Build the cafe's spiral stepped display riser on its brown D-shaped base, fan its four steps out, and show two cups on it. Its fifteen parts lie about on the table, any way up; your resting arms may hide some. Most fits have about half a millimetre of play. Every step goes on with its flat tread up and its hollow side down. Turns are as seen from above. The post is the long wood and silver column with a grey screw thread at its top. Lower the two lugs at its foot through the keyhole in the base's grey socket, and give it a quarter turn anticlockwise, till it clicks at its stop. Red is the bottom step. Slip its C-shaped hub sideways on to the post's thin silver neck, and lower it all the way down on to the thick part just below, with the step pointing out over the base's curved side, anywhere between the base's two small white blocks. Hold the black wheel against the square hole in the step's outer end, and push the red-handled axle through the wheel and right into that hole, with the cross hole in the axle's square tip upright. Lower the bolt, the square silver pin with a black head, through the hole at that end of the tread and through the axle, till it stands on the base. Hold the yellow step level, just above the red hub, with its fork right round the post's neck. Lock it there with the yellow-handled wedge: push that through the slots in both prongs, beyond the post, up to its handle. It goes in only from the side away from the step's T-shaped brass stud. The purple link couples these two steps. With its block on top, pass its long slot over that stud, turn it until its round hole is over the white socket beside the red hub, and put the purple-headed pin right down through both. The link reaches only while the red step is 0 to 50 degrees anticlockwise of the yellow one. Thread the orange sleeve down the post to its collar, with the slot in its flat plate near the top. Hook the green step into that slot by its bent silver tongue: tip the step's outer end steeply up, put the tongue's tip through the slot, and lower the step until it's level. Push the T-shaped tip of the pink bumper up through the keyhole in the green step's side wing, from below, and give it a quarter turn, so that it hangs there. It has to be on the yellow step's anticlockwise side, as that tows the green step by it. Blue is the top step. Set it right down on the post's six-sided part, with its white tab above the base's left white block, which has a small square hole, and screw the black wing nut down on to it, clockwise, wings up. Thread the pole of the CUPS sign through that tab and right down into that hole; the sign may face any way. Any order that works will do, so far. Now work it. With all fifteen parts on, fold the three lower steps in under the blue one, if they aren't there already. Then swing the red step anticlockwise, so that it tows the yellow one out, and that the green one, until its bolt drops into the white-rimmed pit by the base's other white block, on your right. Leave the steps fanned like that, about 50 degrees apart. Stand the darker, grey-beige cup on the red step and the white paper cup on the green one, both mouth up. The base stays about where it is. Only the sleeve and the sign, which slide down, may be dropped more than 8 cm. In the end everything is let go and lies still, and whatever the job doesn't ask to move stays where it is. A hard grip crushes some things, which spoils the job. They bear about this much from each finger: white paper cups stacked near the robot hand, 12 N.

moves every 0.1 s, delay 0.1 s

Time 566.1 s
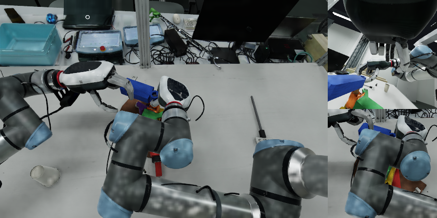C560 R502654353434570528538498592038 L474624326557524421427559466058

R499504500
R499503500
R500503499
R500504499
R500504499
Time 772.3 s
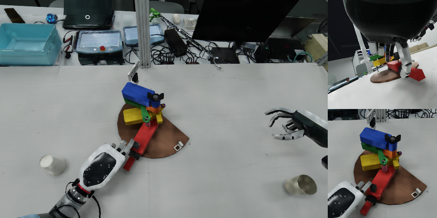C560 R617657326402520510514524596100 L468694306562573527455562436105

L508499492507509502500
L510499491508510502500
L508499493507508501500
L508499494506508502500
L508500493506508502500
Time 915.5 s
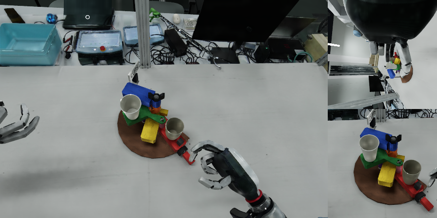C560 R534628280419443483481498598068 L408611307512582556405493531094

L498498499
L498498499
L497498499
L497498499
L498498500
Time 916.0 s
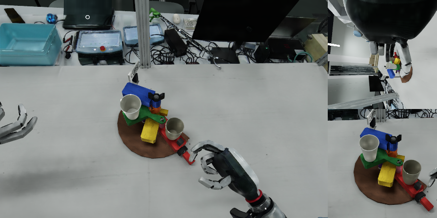C560 R534628280419443483481498598068 L407610307512582556405493531094

hold
hold
hold
hold
hold
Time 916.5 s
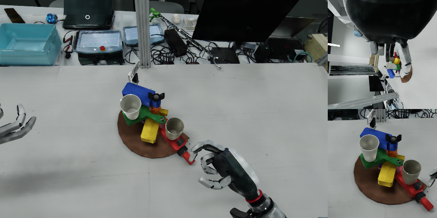C560 R534628280419443483481498598068 L407610307512582556405493531094

hold
hold
hold
hold
hold
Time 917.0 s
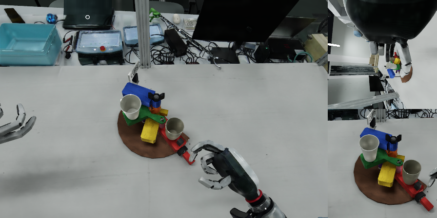C560 R534628280419443483481498598068 L407610307512582556405493531094

hold
hold
hold
hold
hold
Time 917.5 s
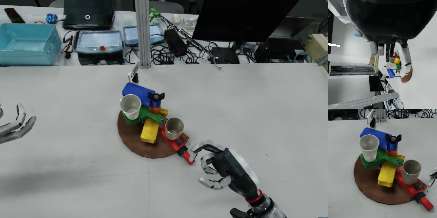C560 R534628280419443483481498598068 L407610307512582556405493531094

done
